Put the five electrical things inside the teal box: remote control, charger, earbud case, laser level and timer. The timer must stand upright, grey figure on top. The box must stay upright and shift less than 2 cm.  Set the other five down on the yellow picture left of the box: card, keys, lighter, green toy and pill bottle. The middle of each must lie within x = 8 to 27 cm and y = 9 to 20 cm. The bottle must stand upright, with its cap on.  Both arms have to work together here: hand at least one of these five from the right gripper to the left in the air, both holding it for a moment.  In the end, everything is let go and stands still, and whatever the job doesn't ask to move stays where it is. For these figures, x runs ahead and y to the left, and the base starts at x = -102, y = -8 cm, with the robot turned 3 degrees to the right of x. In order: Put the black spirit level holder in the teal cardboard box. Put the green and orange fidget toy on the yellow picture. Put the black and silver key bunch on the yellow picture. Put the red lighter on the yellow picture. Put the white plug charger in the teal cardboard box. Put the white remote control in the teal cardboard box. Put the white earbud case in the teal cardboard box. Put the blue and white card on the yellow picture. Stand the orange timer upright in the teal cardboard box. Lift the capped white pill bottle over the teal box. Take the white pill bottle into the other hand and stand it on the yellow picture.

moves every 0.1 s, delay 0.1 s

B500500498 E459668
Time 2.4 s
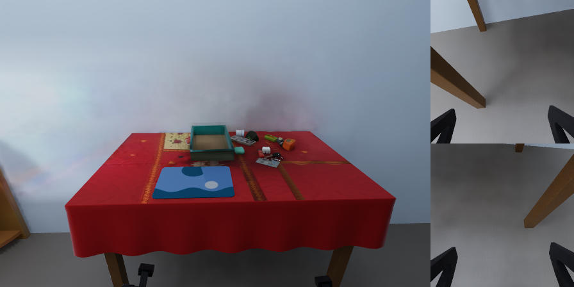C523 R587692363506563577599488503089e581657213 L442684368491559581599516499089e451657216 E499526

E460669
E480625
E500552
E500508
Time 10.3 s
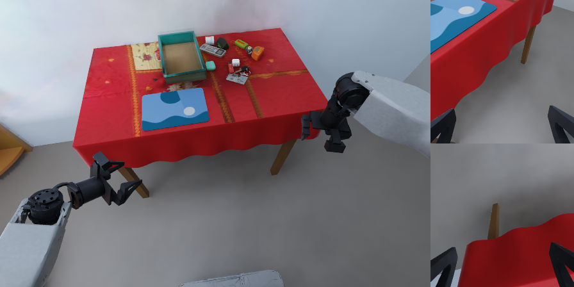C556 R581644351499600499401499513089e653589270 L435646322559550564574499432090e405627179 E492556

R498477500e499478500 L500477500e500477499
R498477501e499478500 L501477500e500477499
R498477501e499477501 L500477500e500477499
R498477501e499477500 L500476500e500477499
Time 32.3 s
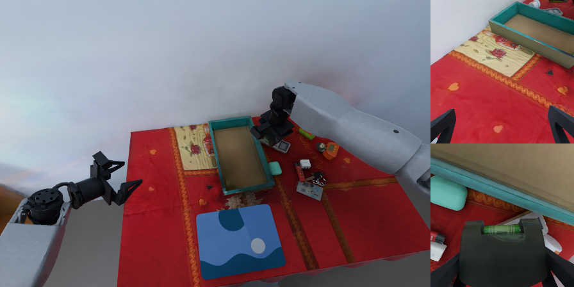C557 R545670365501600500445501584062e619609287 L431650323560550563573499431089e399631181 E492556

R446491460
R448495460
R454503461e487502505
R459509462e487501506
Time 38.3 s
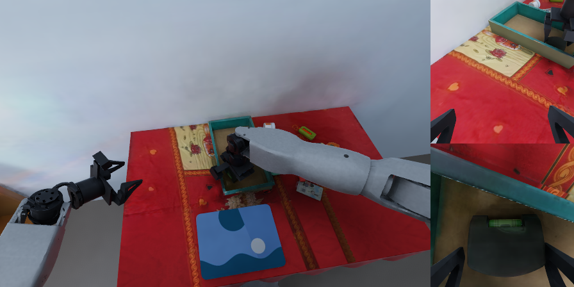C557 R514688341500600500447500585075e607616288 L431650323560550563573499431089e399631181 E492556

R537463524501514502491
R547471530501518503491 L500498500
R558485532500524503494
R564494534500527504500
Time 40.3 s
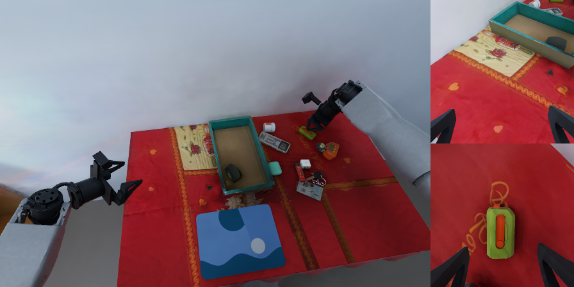C557 R596680390483597518570499572066e624616275 L431650323560550563573499431089e399631181 E492556

R500503498
R500502498e496503498
Re496503498
R499502498 L500498500
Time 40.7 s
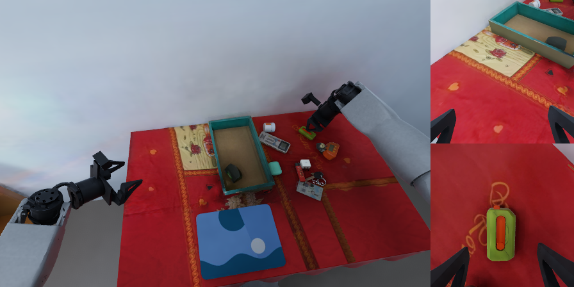C557 R596680390483597518570499571066e624617274 L431650323560550563573499431089e399631181 E492556

R499502498
hold
L500498501
hold
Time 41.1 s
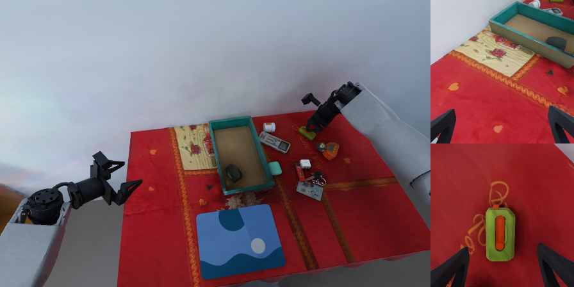C557 R596681390483597518570499571066e623617274 L431650323560550563573499431089e399631181 E492556

R500498500
R500498500
R500498500
R500498500
R500498500
R500501500500502500500
R500505500
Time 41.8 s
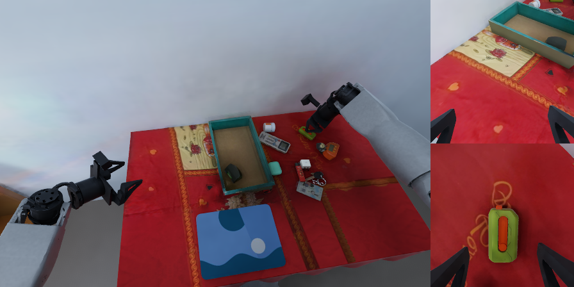C557 R595682390482597518570500571066e623618274 L431650323560550563573499431089e399631181 E492556

R500516500500503500500
R500524500499503499500 L500498500
R499526499
R498522499
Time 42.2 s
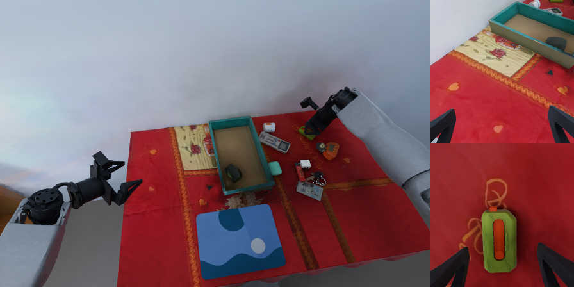C557 R596688390483597518573500569066e620620274 L431650323560550563573499431089e399631181 E492556

R498513500
R500507500
R501501500501500500460
R501499501501500500460
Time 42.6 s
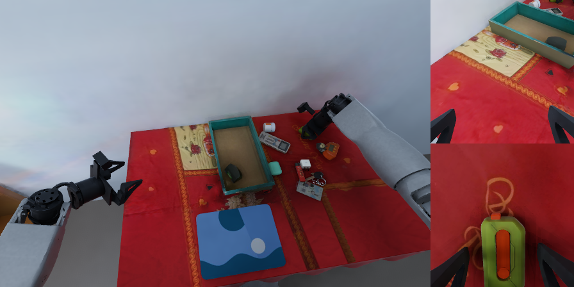C557 R595694390483597517573500569059e617622274 L431650323560550563573499431089e399631181 E492556

R501499500500500500472 L500498500
R501498501500500500488
R500497501500500500488
R500498501500500500488
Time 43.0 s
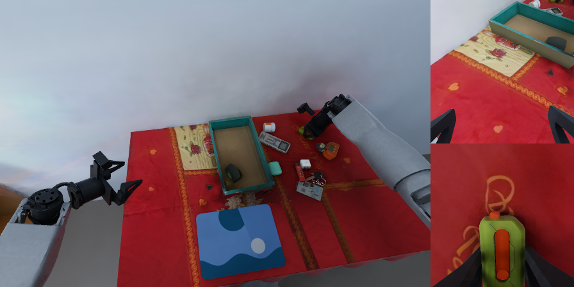C557 R595694389483597517573500569037e617622274 L431650323560550563573499431089e399631181 E492556

R501498501
R501498500
R501498500 L500498500
hold
R500498500
hold
L500498500
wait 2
R500498500
R500498500 L500498500
L500498500
R500498500
R500492500
R500485500
R493470498500495499490
R487458497501490499490
R473453494502480500490
R462454492502472500490
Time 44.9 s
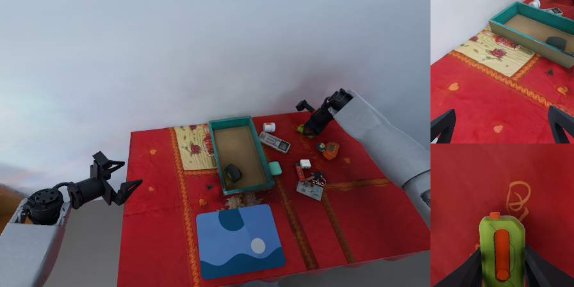C557 R591685387481597514565502576037e621619274 L431650323560550563573499431089e399631181 E492556

R449466488502464499490
R439477487502460500490
R434485485501460501490
R434489485501461501490
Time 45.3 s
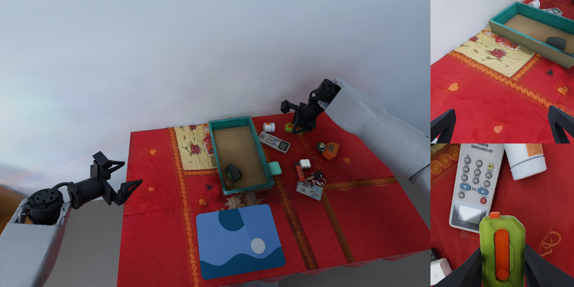C557 R571676381477597504520501598037e624613279 L431650323560550563573499431089e399631181 E492556

R433490486501461501490
R433490486501461501490
R432489486501462501490
R433489486501462501490
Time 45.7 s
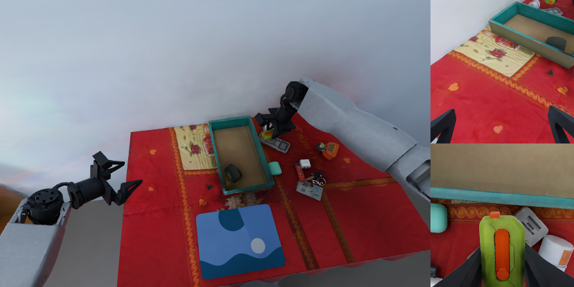C557 R546675374478597490465501594037e614612287 L431650323560550563573499431089e399631181 E492556

R433490485501461501490
R433491485501461501490
R433491485501462501490
R432491484501461501490e454486526
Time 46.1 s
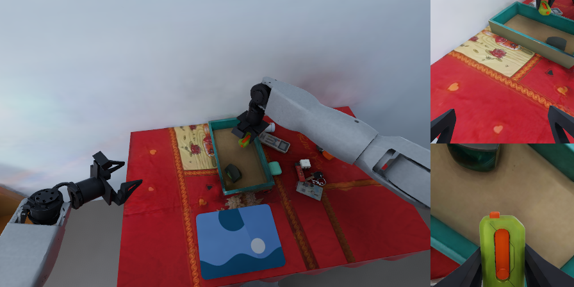C557 R521674367485597480421501561037e599611296 L431650323560550563573499431089e399631181 E492556

R431491484501461501490e452482526 L500498500
R433488486501461501490
R434488488501462501490
R434494485500462501490e443478519
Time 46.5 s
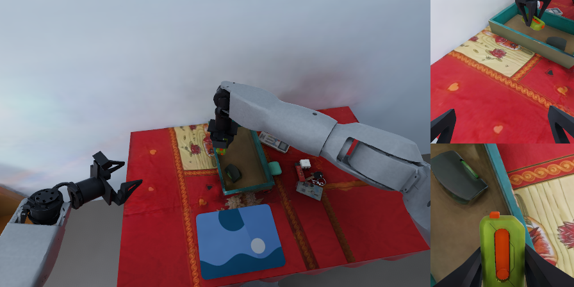C557 R498674360498597476401501511037e581607304 L431650323560550563573499431089e399631181 E492556

R450503487500472501490e457478516
R467505494501482501490
R486503503501493500490
R500507505e495487507
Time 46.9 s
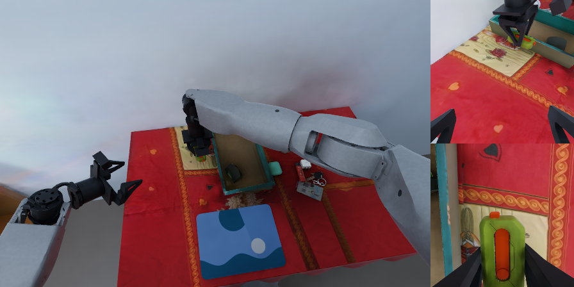C557 R479676355505597476403498476037e566603309 L431650323560550563573499431089e399631181 E492556

R503507502e501484508
R502500504
R498492506
R498494503
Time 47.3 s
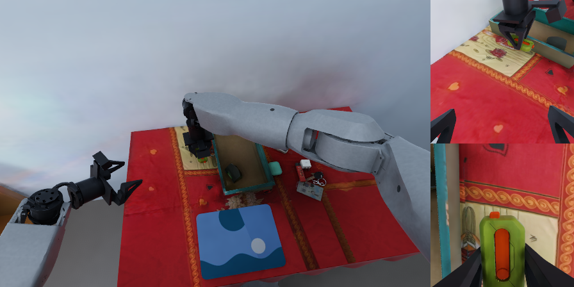C557 R481680356507597476403501475037e564600310 L431650323560550563573499431089e399631181 E492556

R499497500
R499497500
R499497500
R499497500
R499497500
R499498500
R500498500
R500498500
R500498500
R500498500
R500498500
R500502501
R500507501
R501521501
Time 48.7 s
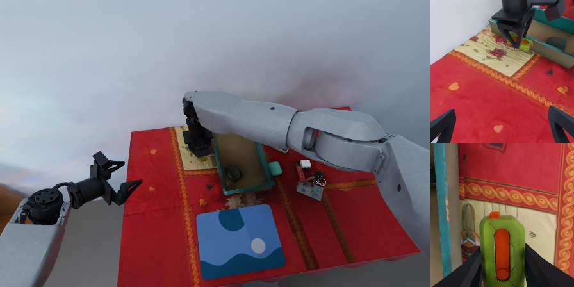C557 R480680356506597476403500476037e564600310 L431650323560550563573499431089e399631181 E492556

R500532499500499501490e488507494
R499533495e488507494
R500527494
R499513497
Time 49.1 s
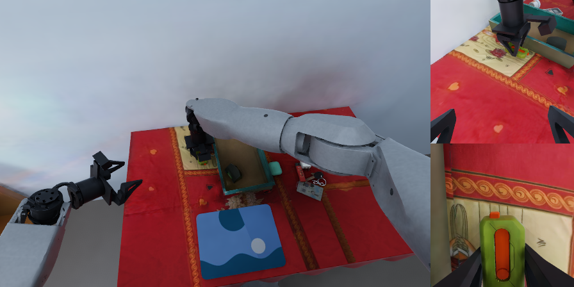C557 R480690357504597476403498476037e561602309 L431650323560550563573499431089e399631181 E492556

R499506498
R500502499500499499515 L500498500
R500501498500499499515
R500500498500500500512
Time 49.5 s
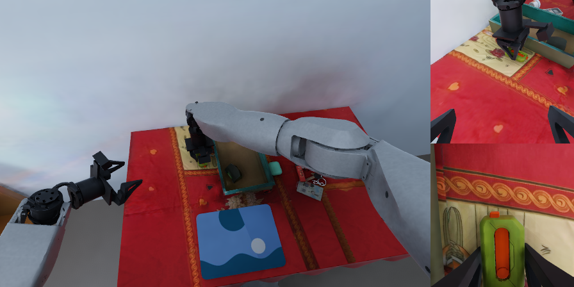C557 R480693357504597476403499476044e559603308 L431650323560550563573499431089e399631181 E492556

hold
L500498500
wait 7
R500498500
R500498500
hold
hold
R500498500
R500498500
R500498501
R500498500
R499498500
R500491500
R500484500
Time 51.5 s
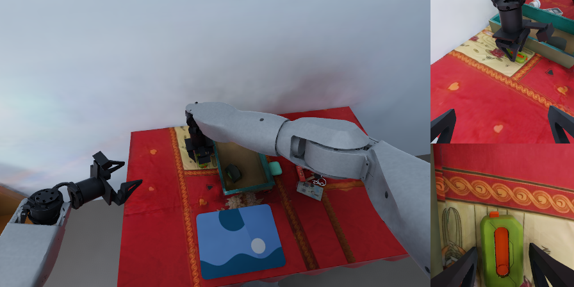C557 R480693357505597477403499476050e559603308 L431650323560550563573499431089e399631181 E492556

R501471501
R500459504 L500498500
R501453506
R504454506502502500500
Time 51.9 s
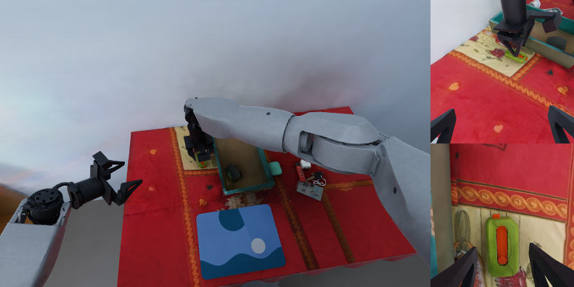C557 R480684355506597476403499475050e564600310 L431650323560550563573499431089e399631181 E492556

R521467502502508499525
R535477498503513499525
R558489495503521498514
R573496493504526497500e578491491
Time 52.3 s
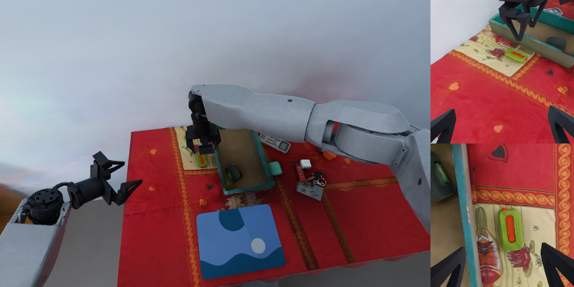C557 R486671354503598479401500488073e577595312 L431650323560550563573499431089e399631181 E492556

R581500490504529497500e584491483
R587499488505532497500e589491476
R592499484505535497500e592491468
R599499482506537497500e595490460
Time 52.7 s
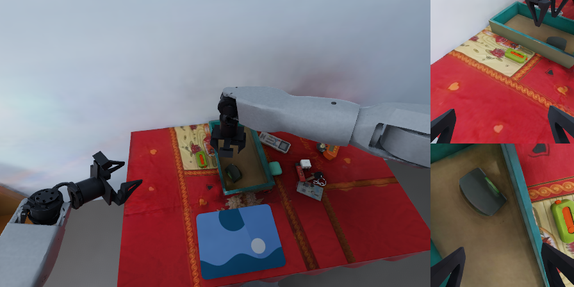C557 R508671352500598482401503517073e599593308 L431650323560550563573499431089e399631181 E492556

R607499481506539497500e598488452
R609498482506539497500e595485447
R592497485505532497500e578486454
R594498483505531497500e576484450
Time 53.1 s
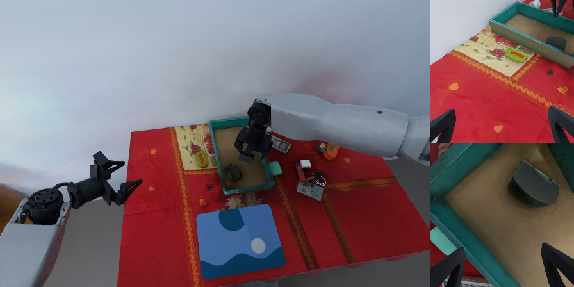C557 R530671348497599486411504545073e619592299 L431650323560550563573499431089e399631181 E492556

R575498486504524497500e558486459
R576498486504524497500e556484456
R557498489503517498500e540487467
R558498489502517498500e538485465
